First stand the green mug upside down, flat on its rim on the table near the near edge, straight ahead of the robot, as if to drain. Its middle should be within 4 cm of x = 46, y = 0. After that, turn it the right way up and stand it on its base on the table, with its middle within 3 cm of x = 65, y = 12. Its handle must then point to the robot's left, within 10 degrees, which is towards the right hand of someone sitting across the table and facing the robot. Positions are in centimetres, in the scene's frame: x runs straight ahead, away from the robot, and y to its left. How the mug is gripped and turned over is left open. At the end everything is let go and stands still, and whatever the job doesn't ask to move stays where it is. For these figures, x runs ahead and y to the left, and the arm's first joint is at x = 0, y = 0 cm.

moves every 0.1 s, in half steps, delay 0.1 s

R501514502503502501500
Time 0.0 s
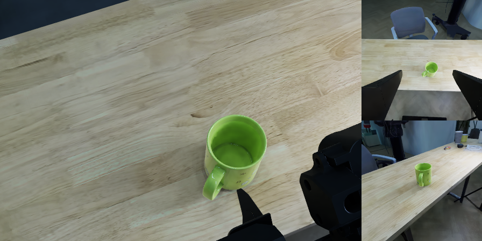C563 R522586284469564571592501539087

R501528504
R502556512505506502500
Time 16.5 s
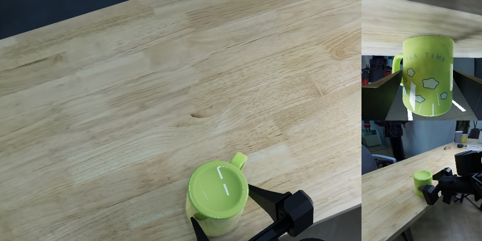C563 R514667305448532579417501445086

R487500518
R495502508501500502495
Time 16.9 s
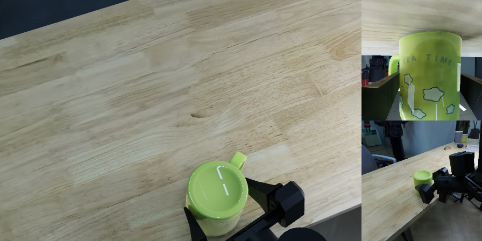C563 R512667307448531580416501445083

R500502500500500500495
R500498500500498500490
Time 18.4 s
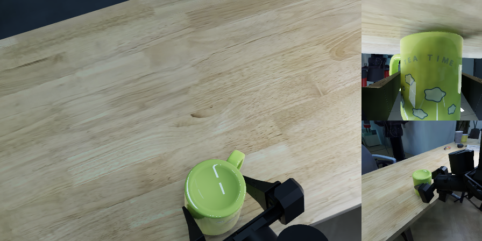C563 R511665308448532579418505443081

R474442521524486472500
R472444523527486469500
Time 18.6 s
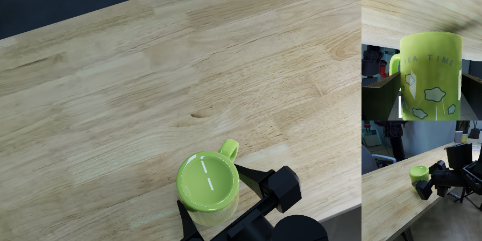C563 R509660310446531579421516440081

R471454526533484462500
R468460529539480456500
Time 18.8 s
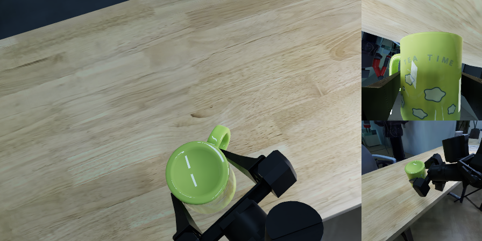C563 R506655312445530578428530438081

R461462534551476442500
R456464538560474433500
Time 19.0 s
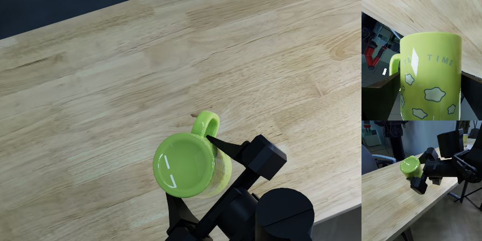C563 R503652315444528578439550438081

R451466540568472425500
R448470543570470420500
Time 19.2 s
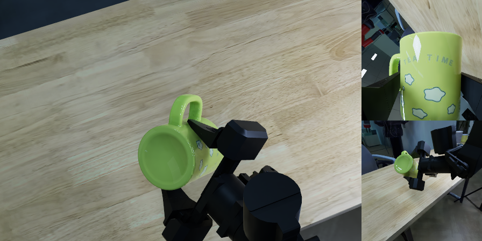C563 R498648319442525578461575447081

R448480543569472421500
R449484540567474423500
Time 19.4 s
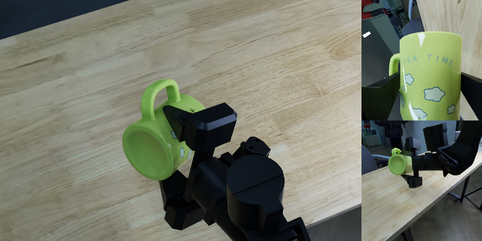C563 R493646323440523577490593464081

R449494540566476426500
R448500543564476427500
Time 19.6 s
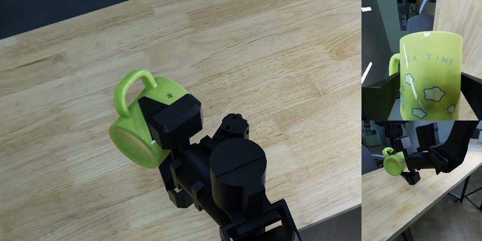C563 R488646327438522575518597486081

R448508545567476423500
R445510546569474423500
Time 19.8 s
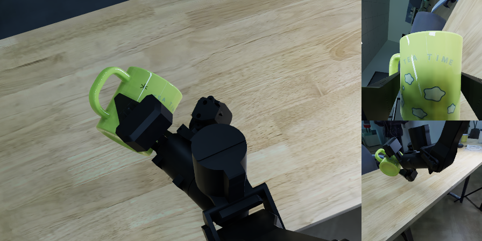C563 R482647331437522574543590510081

R447516546567476428500
R450516542565476433500
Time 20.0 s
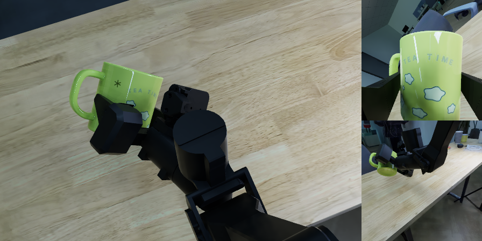C563 R477649336435522573562570534081

R456518536555480443500
R463520531547484455500
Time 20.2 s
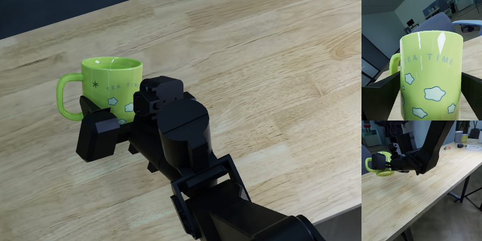C563 R472652340433522571572546553081

R469522526537488469500
R476524522532492477500
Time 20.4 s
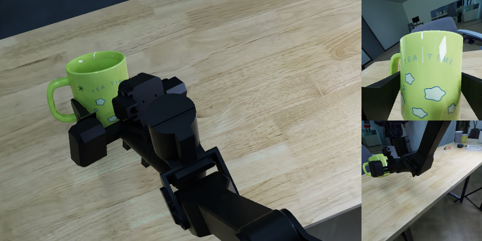C563 R469654342432522570573527563081

R478526517530494484500
R481526518529494487500
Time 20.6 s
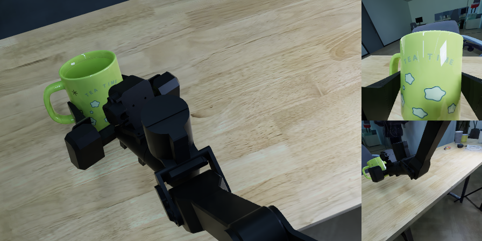C563 R467658344431520570573515567081

R486520514522496492500
R491516510516498496500
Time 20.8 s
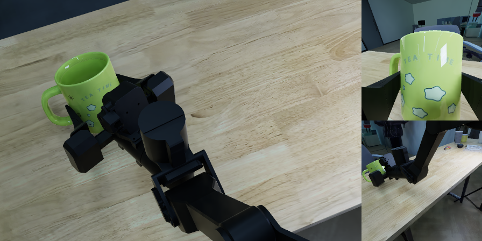C563 R465661346431516570572506570081

R495502504509498501500
R497494503
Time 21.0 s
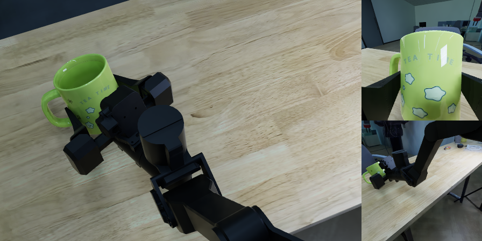C563 R464663346430514570571502570081

R498494501
R499494503
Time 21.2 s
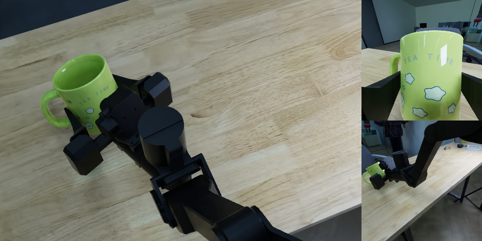C563 R464663346430514570571502571081

R501496502
R501494502
R501494502
hold
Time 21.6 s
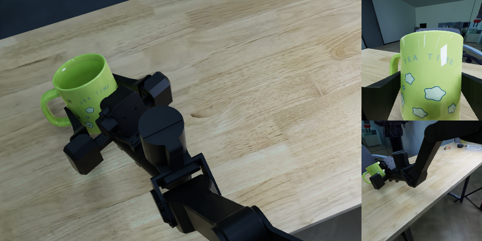C563 R464663346430513570571502571081

hold
hold
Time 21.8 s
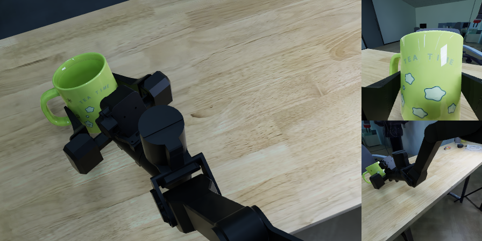C563 R464663346430513570571502571081

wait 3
R499506498500500500509
R502514499
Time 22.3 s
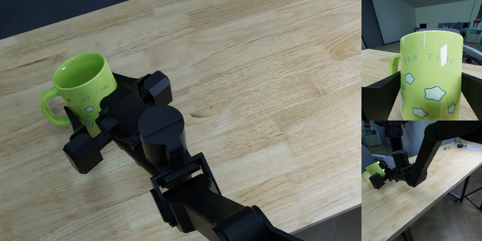C563 R464662346430513570571502571081

R500522496499498498500
R503526497499498498509
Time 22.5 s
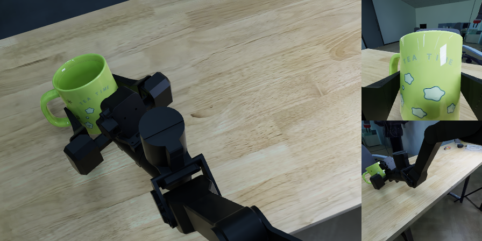C563 R464664346430513570571502571082

R506522493
R509516490
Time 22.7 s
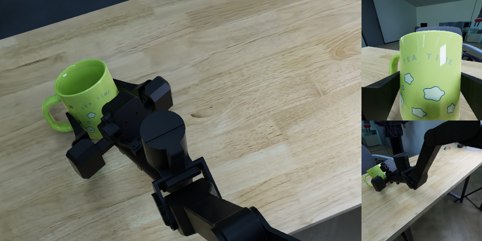C563 R464666346429513569570502571082

R512518487
R512518487
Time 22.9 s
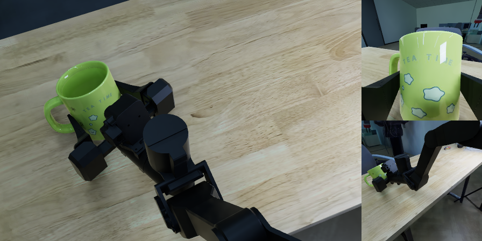C563 R465666345429512569570501571083

R512520487
R511520489
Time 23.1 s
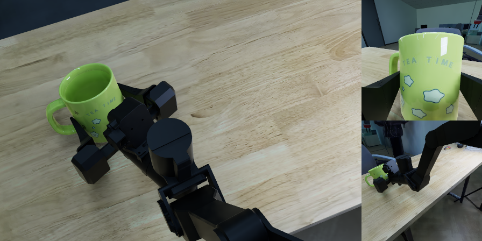C563 R466666344429511569570501572083

R510520492
R508520493
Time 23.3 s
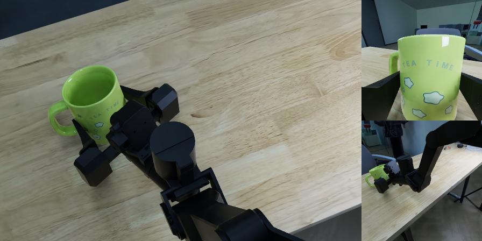C563 R467667343429511569570501572083

R506518493
R502518495
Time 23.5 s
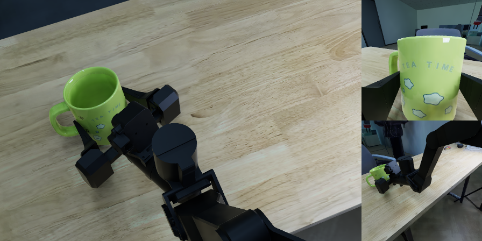C563 R467667343429510569570501572083

R503516497
R503514497
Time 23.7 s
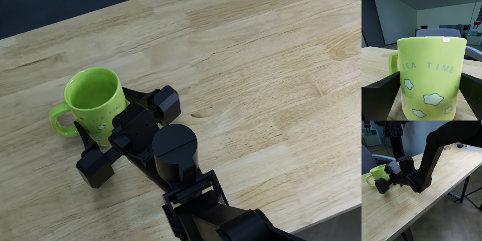C563 R467667343429510569570501572083

R503514497
R503516497
R501512497
R500512496
R501510497
R501512497
R502510499
R501510497
R501510497497500499514
R502508499
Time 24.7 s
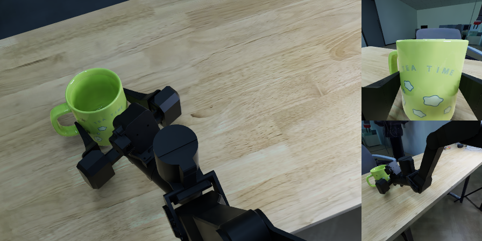C563 R468668342429511569570501572083

R500504500
R498492501
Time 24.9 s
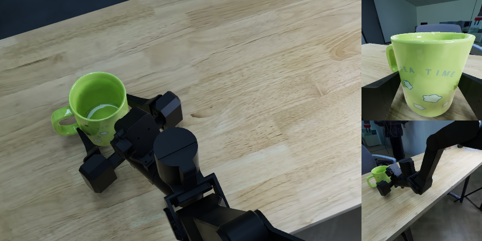C563 R468671342429514569570502572086

R501492502
R501496502
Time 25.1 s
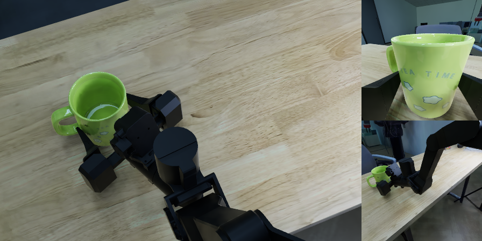C563 R468670342429513569570502572086

R507496491
R517490483
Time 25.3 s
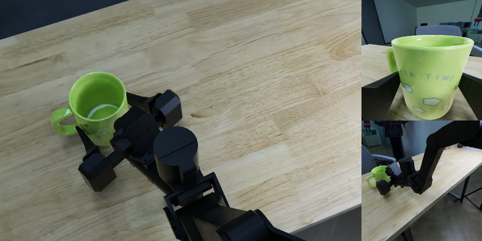C563 R468670342429513569570502572086

R535486468
R547476459
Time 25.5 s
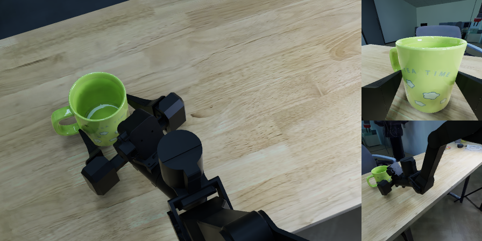C563 R470669340429513569570502572086

R551474453
R548474452
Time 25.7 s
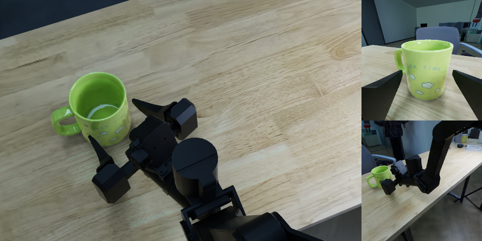C563 R475666335429513569570502571086

R537480463
R529486474
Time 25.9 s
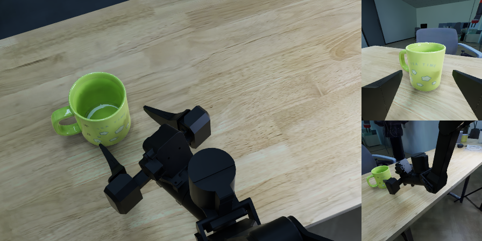C563 R480663331429513569570502571086

R515494488
R505498496
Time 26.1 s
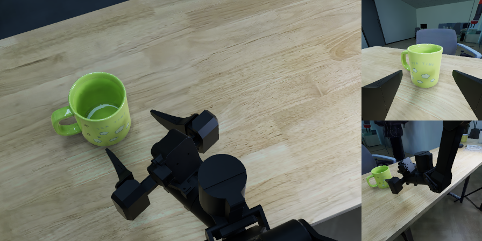C563 R482662329429513569570502571086

hold
hold
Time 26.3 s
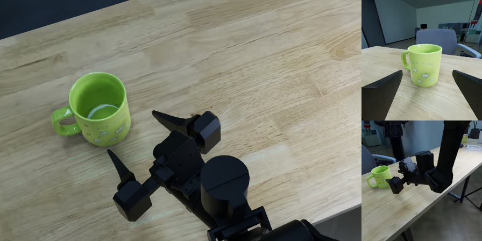C563 R482662329429513569570502571086

hold
hold
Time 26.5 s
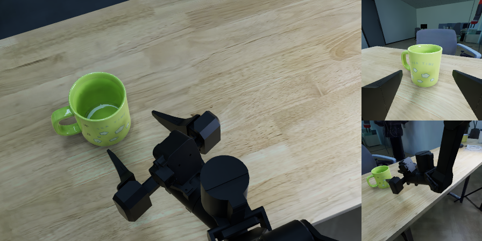C563 R482662329429513569570502571086

hold
hold
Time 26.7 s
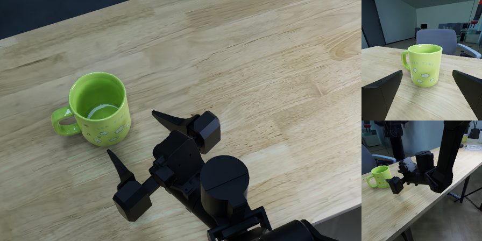C563 R482662329429513569570502571086

hold
hold
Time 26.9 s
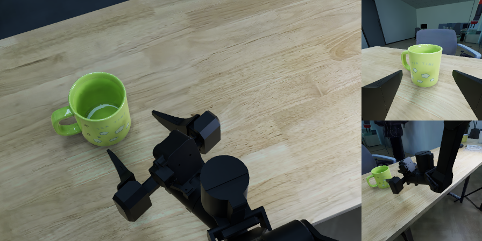C563 R482662329429513569570502571086

hold
hold
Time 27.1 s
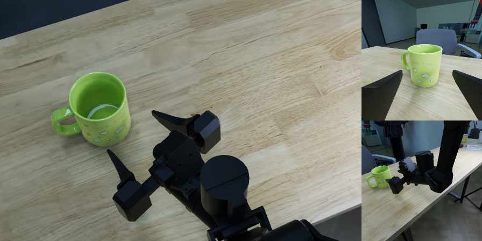C563 R482662329429513569570502571086

hold
hold
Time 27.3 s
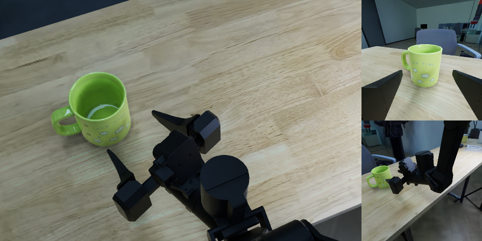C563 R482662329429513569570502571086

done
